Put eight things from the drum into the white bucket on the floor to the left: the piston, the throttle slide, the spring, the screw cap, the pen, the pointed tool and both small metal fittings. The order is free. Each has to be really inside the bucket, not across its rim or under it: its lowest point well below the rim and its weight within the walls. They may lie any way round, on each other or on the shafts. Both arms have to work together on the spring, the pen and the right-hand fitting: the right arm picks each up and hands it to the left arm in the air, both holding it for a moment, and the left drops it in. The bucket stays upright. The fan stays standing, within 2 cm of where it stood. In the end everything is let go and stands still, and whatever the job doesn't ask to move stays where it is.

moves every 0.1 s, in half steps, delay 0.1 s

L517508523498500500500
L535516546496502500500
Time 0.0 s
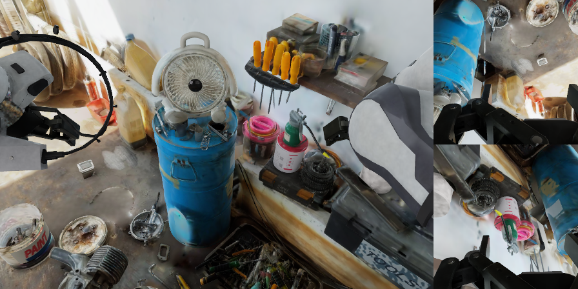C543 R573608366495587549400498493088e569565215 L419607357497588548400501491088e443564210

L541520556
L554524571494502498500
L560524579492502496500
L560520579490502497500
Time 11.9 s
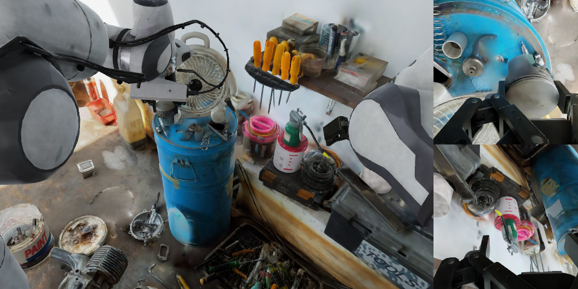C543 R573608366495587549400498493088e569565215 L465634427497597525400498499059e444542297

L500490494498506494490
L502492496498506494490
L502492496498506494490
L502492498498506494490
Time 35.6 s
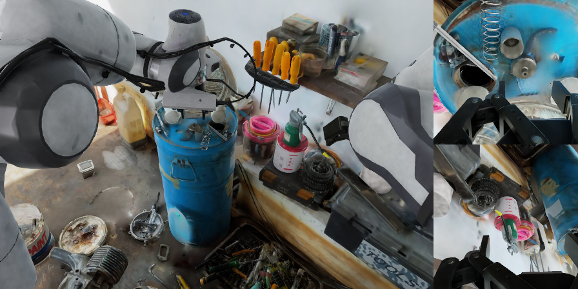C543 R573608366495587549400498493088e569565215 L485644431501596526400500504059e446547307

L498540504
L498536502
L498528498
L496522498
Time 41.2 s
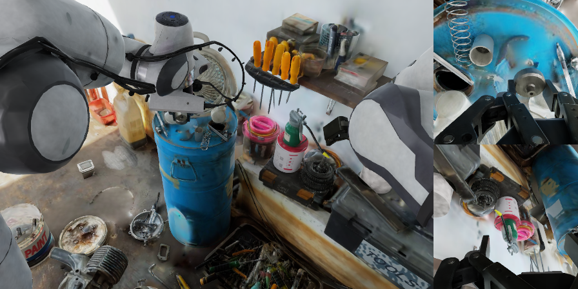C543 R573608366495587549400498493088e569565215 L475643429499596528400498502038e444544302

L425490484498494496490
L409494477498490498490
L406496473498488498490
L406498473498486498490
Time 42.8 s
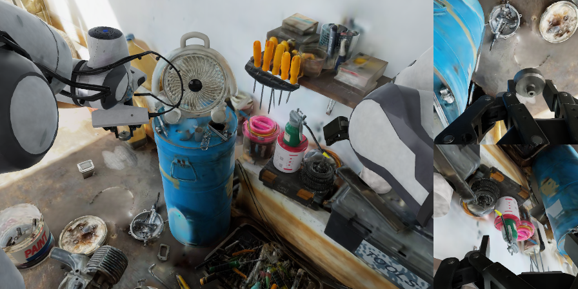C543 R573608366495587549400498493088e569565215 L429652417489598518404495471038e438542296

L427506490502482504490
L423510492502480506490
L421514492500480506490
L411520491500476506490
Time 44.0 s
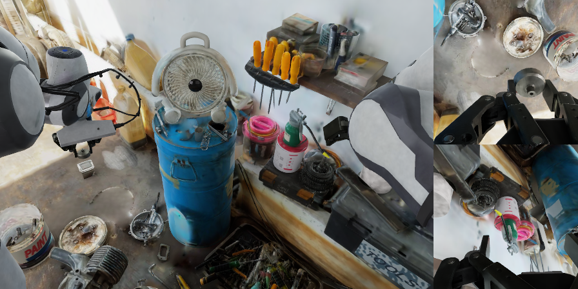C543 R573608366495587549400498493088e569565215 L399663407481598509418489444038e432543299

L427532512500482506490
L423534514500482506490
L419538517500480506490
L409544513498478506490
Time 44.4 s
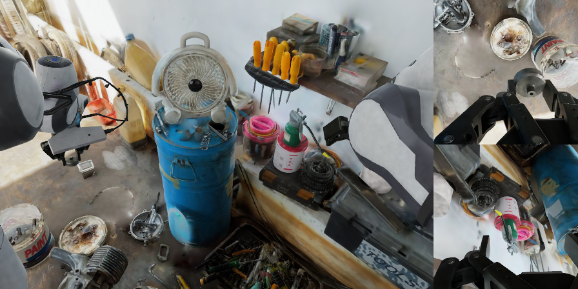C543 R573608366495587549400498493088e569565215 L390669404479598506424487436038e430545303

L423536518498482506490
L421540518498482506490
L419544519500480508490
L411550515498478508490
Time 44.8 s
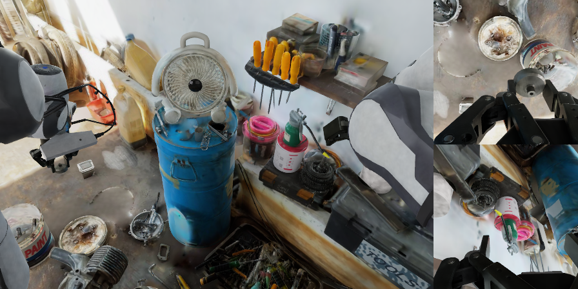C543 R573608366495587549400498493088e569565215 L380675403478597501431485429038e427548308

L423540516500484506490
L421544516498484506490
L419548515500482506490
L411556513498480508490
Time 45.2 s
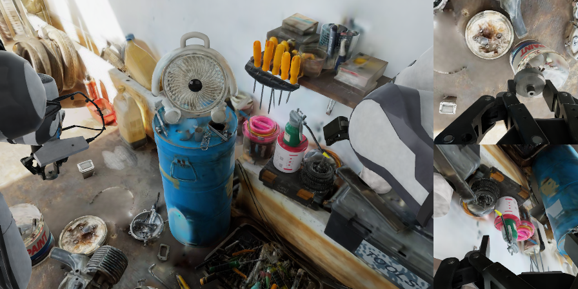C543 R573608366495587549400498493088e569565215 L371682401476597498439483423038e424552313

L425546516500486506490
L423550516498486506490
L419554517498484506490
L413560513498482506490
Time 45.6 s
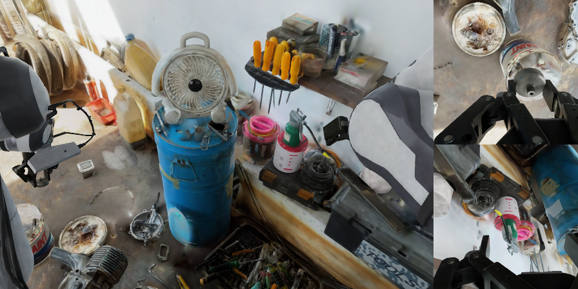C543 R573608366495587549400498493088e569565215 L362689399475597494446481418038e420556318

L425550516500486506490
L425554516500486506490
L423558514500486506490
L415564513500484504490
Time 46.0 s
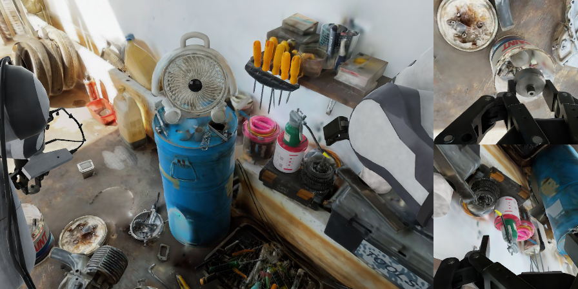C543 R573608366495587549400498493088e569565215 L353696397474596491453479415038e416562323

L429552514500488504490
L427558516502490502490
L425562516502492502490
L419568513502492502490
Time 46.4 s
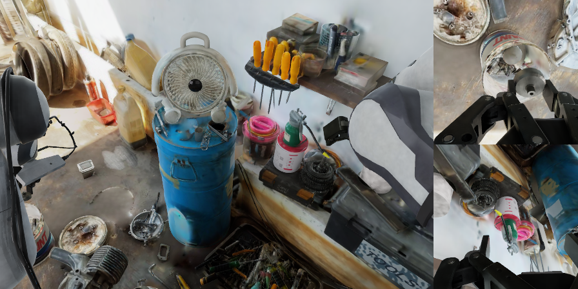C543 R573608366495587549400498493088e569565215 L344704396473596488457477413038e412569327

L431558514502494502490
L431562514
L429566514
L423572512
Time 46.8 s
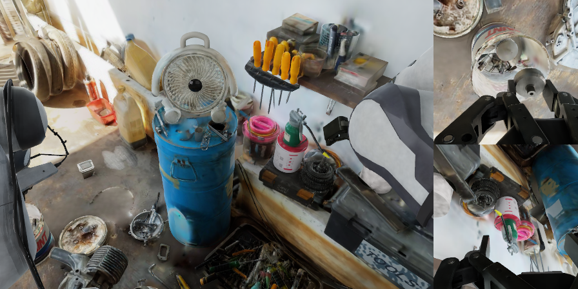C543 R573608366495587549400498493088e569565215 L335712394472595487460476412038e407576330

L435562514
L433566514
L433572514
L427578514
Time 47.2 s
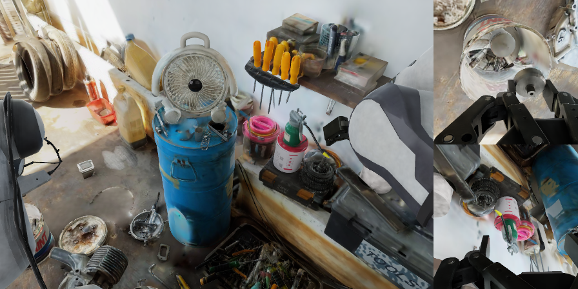C543 R573608366495587549400498493088e569565215 L327720393472595486461476411038e402583333

L439566515
L439574513
L441580515504502496490
L439588515506502496490
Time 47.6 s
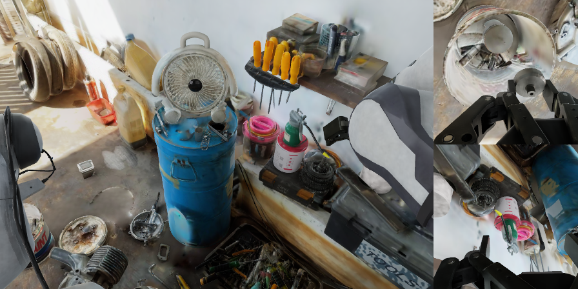C543 R573608366495587549400498493088e569565215 L320729391472595486461475411038e398592334

L449574517506502496490
L461584518506502498490
L471592520506504498490
L477602521504504496490
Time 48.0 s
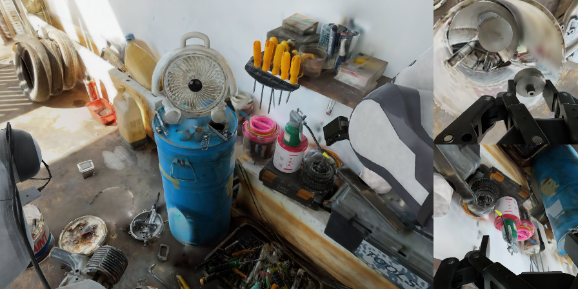C543 R573608366495587549400498493088e569565215 L315739391472595486461475411038e394602335

L481586521504504496490
L481590521506502496490
L483590519506502498490
L485592519506502498490
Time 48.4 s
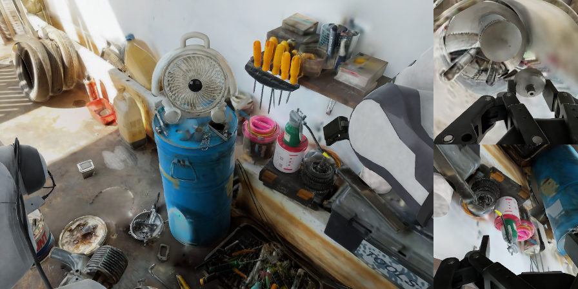C543 R573608366495587549400498493088e569565215 L314751391472595486461475411038e393613336

L485576519506502498490
L485570519506502498490
L485560517506500498490
L485554517506500498490
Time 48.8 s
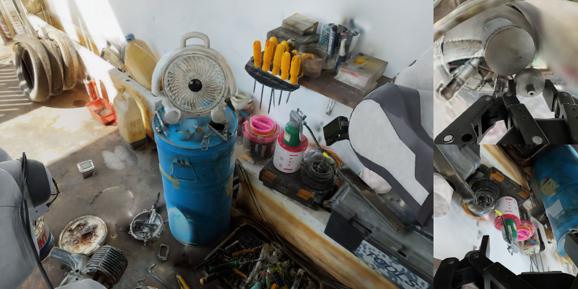C543 R573608366495587549400498493088e569565215 L313760392471595486460475412038e392622336

L487550515506500496490
L492548508504500496490
L498552502504500494490
L504558498502500494490
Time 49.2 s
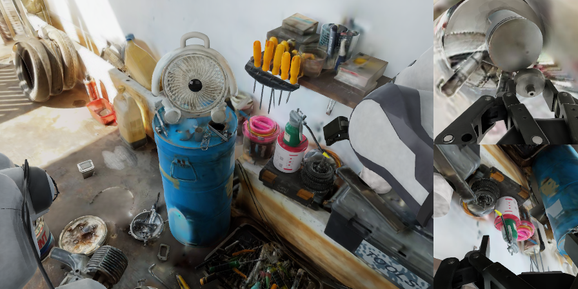C543 R573608366495587549400498493088e569565215 L311761394470595488461476411038e391627335

L508562496502500494490
L512566493502500492490
L510562497502500494490
L500542506504500494490
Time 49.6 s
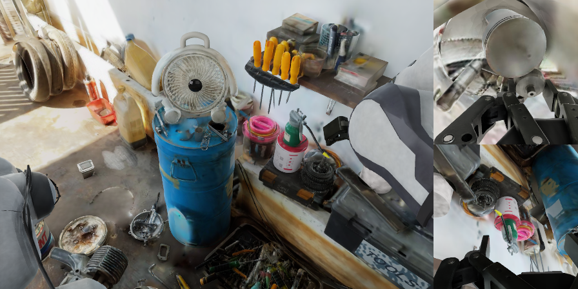C543 R573608366495587549400498493088e569565215 L313768392471595486460475412038e392630334

L495524512504500496490
L493516510504500496490
L492512508504500496490
L494512504504500496490
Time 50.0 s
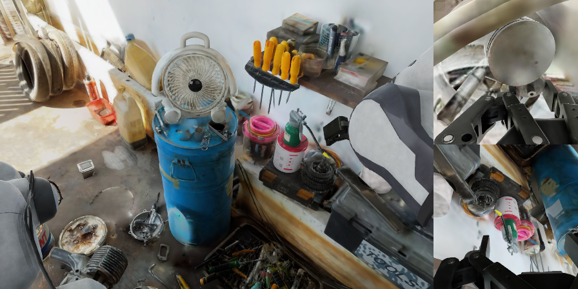C543 R573608366495587549400498493088e569565215 L313769393471595487460476412038e392633334

L494512504504498494490
L494512504504498494490
L494512504504500494490
L496514504
L498514504
L498514504
L498514504
L496514504
L496514504
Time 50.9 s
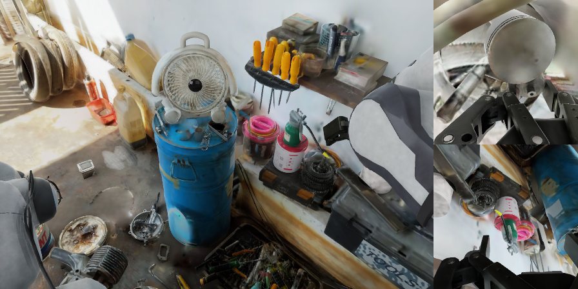C543 R573608366495587549400498493088e569565215 L313769393471595488460477411038e391633334

L496512502
L496510502
L498508504
L498508504
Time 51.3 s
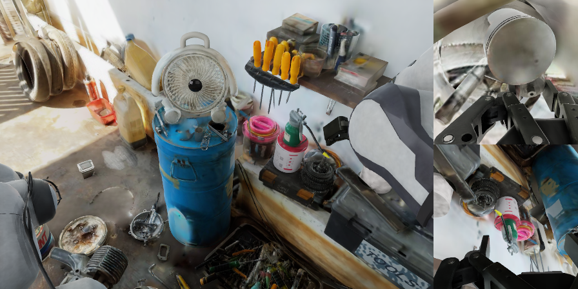C543 R573608366495587549400498493088e569565215 L312770393472595488460477411038e391634333

L498508504
L498508504
L498508502
L498506502
L498504502
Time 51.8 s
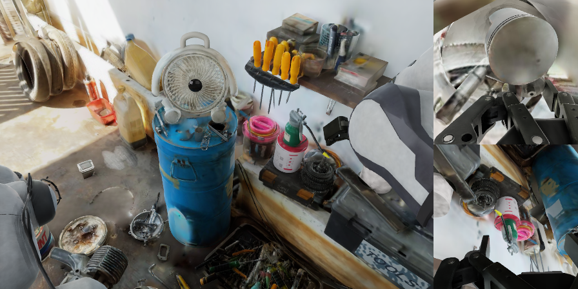C543 R573608366495587549400498493088e569565215 L312770393473596488460478411038e391635333

hold
hold
hold
hold
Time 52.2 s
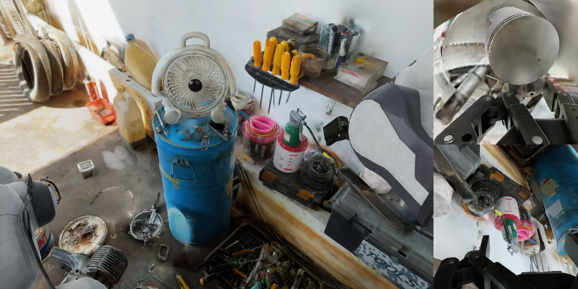C543 R573608366495587549400498493088e569565215 L312770393473596489460478411038e391635333

hold
hold
hold
hold
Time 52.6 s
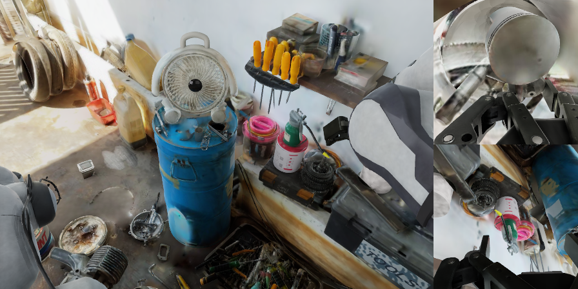C543 R573608366495587549400498493088e569565215 L312771393473596489459478411038e391635333

hold
hold
L500500500500500500515
L500500500498500500515
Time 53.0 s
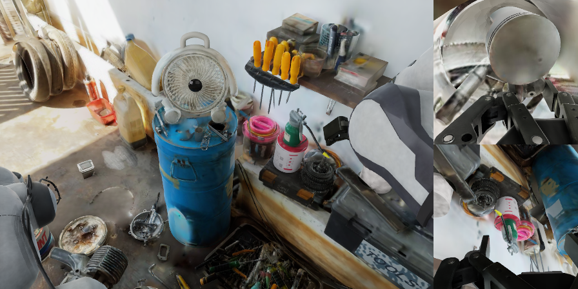C543 R573608366495587549400498493088e569565215 L312771393473596489459478411038e391636333

L500500500498500500515
L500500500500500502511
hold
hold
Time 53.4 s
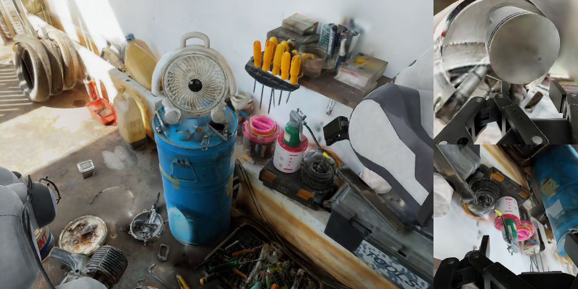C543 R573608366495587549400498493088e569565215 L312771393474596488460478411052e391636333

hold
hold
hold
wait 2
L502458498
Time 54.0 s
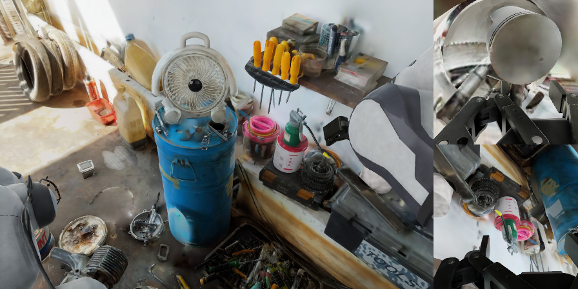C543 R573608366495587549400498493088e569565215 L312771394473596489459478411052e391635333

L502418496
L504372494
L507338490
L513320483494498496500
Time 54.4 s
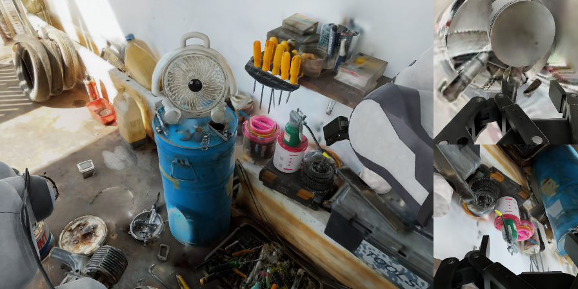C543 R573608366495587549400498493088e569565215 L310760396471595491460480411052e391626334

L519318477494498496500
L526324470492500494500
L532330468492500494500
L546334471492500494500
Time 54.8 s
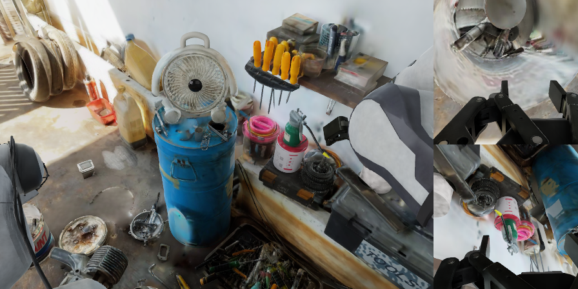C543 R573608366495587549400498493088e569565215 L309735397471595491461480410052e393604334

L559338475492502496500
L577344480492502496500
L591348481492502496500
L603356482494502496500
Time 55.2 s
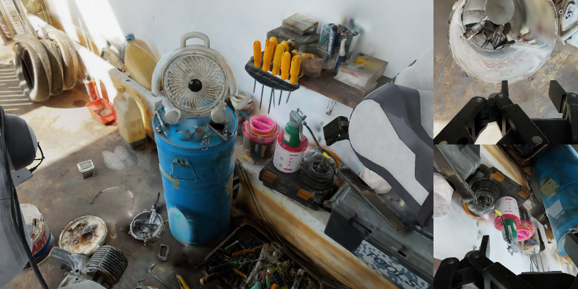C543 R573608366495587549400498493088e569565215 L317711398472596491460480411052e401584331

L609360482494500498500
L615368482496498498500
L617372481498496500500
L621376483500494502500
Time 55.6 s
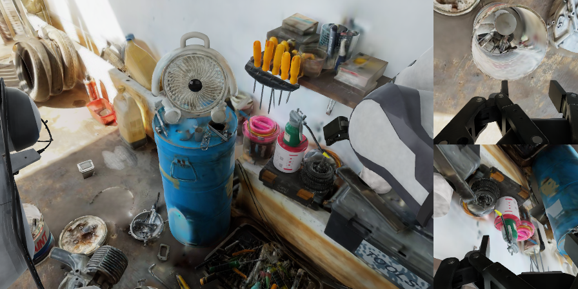C543 R573608366495587549400498493088e569565215 L330695400473596491459480411052e409570327

L621378483500494502500
L623382483500494504500
L623384483500494504500
L623388483500494506500
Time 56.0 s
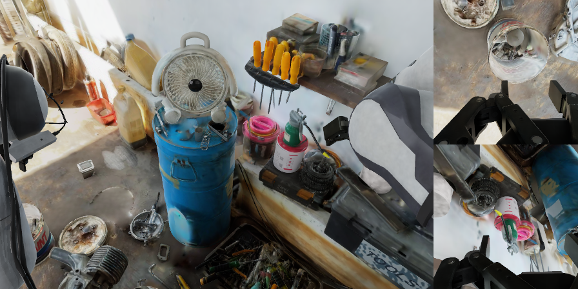C543 R573608366495587549400498493088e569565215 L350678403474596494462484409052e420557319

L623392485502494506500
L611408484502494508500
L599420482502494508500
L589432483500494508500
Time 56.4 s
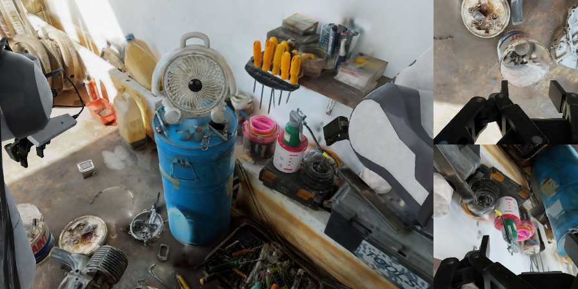C543 R573608366495587549400498493088e569565215 L366667405474596496465486408052e427551312

L561450481498496506500
L561454485498496506500
L563452486500496508500
L576448490500496508500
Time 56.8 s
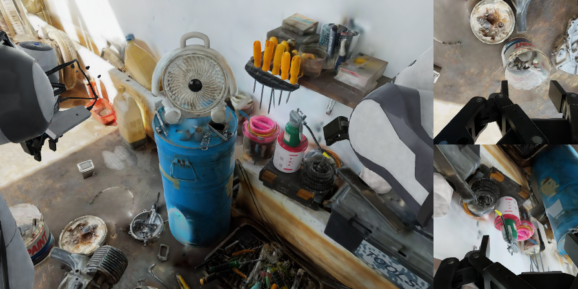C543 R573608366495587549400498493088e569565215 L378661406474596497467488406052e431547306

L561454487500498508500
L563452486500498508500
L565452486503496510500
L576450490503494510500
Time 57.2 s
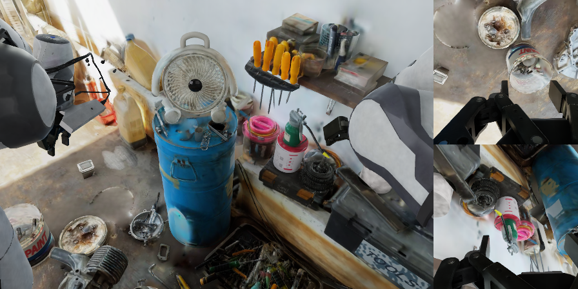C543 R573608366495587549400498493088e569565215 L387657407474596498468489406052e433545304

L559456487501496510500
L563456488500496508500
L565456488503496510500
L576454492503496510500
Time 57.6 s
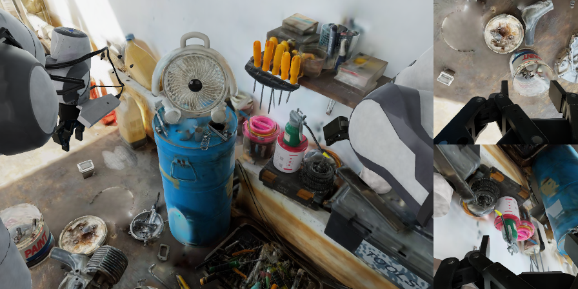C543 R573608366495587549400498493088e569565215 L398653409473596499470491405052e436544301

L557460489503496510500
L559460489503496510495
L562460491503496510495
L572458492503496510500
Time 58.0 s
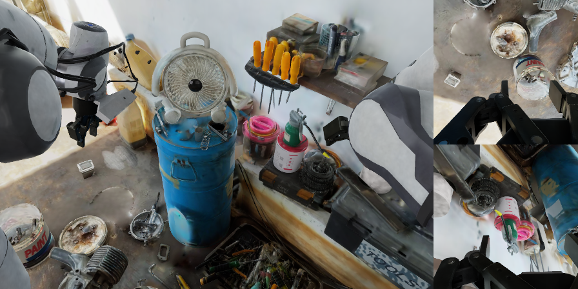C543 R573608366495587549400498493088e569565215 L410650410473596501472493404048e438543299

L556462491503496510500
L558462495503496512500
L560462497503496512500
L570460500505496512500
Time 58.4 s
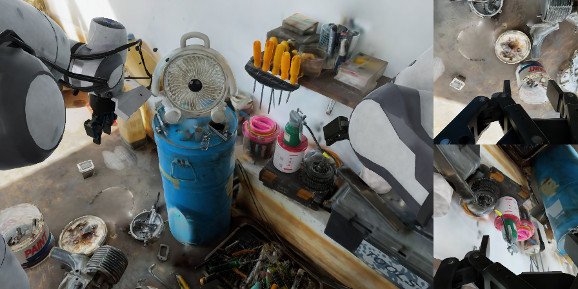C543 R573608366495587549400498493088e569565215 L421648411473596502473494404047e440542298

L552462501503496512500
L554460503503496512500
L556460505505496512500
L569460508505494512500
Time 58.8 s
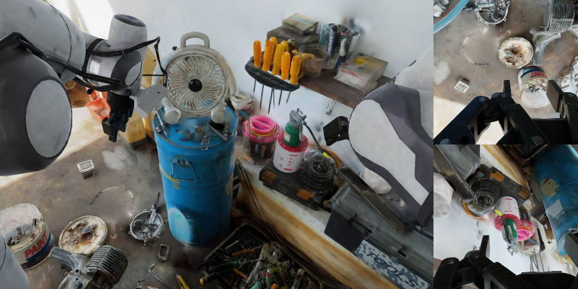C543 R573608366495587549400498493088e569565215 L432645412473596503475496403047e442542297

L552466505505496512500
L554466507503496512500
L559468511505496512500
L569468514505494514500
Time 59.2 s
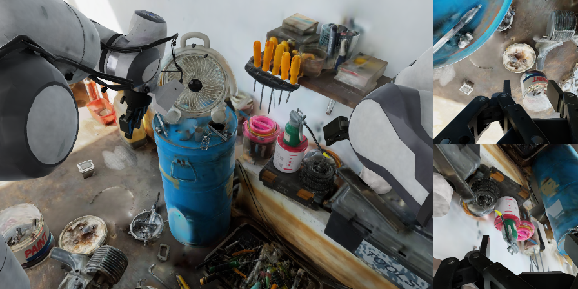C543 R573608366495587549400498493088e569565215 L444643412472596504476497403047e444542297

L553474513503496512500
L557478517503496514500
L559480521503496512500
L569480524505494512500
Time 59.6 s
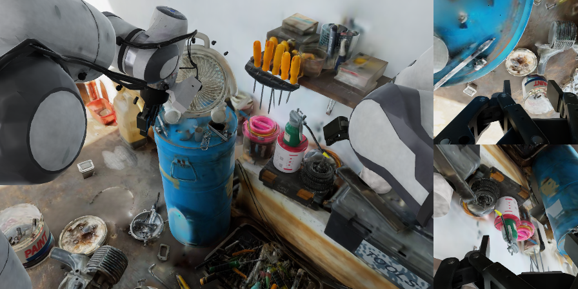C543 R573608366495587549400498493088e569565215 L456641413472596506477499403047e447543299

L553482521505496512500
L557482523505496512500
L559482523503494514500
L571480524505494514500
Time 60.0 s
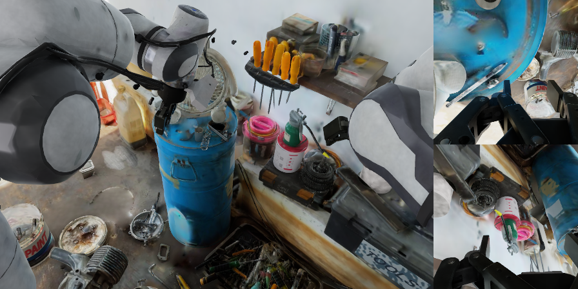C543 R573608366495587549400498493088e569565215 L466640415471596506478500402047e449544301

L553482523505496512500
L555484525505496512500
L547484523503496512500
L545482524503496512500
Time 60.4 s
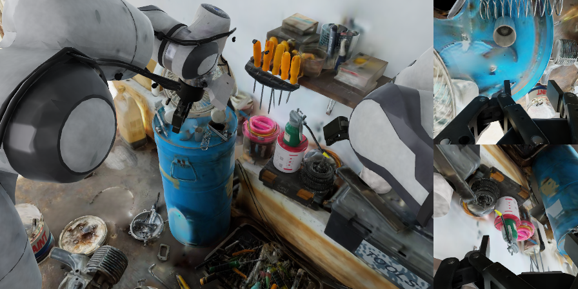C543 R573608366495587549400498493088e569565215 L477639416471595507479501402047e452546304

L543482524505496512500
L529484520505496512500
L521484519505496512500
L515484517503496512500
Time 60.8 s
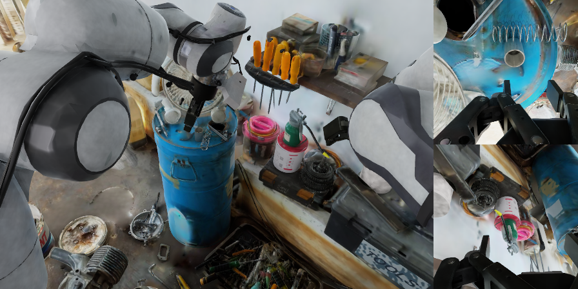C543 R573608366495587549400498493088e569565215 L484639417470595507480501402047e455548307

L513484515503498510500
L511484515503498510500
L511484515503498510500
L511484513503496510500
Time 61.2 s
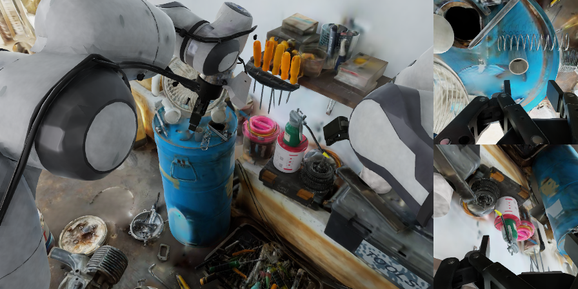C543 R573608366495587549400498493088e569565215 L487639418470595507480501402047e456549308

L513484513503496510500
L507486512505496510500
L503486512505498510500
L497486510503498510500
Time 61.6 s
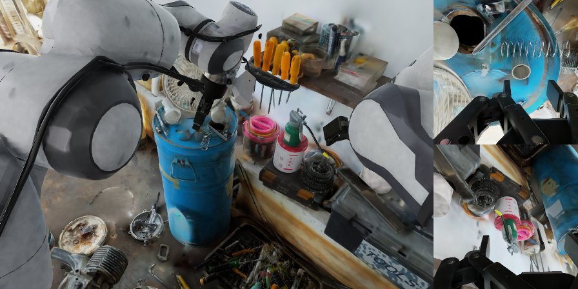C543 R573608366495587549400498493088e569565215 L489639419470595507480501402047e457550309

L493486510503498510500
L491486511503498510500
L491486511505498510500
L490486509505498510500
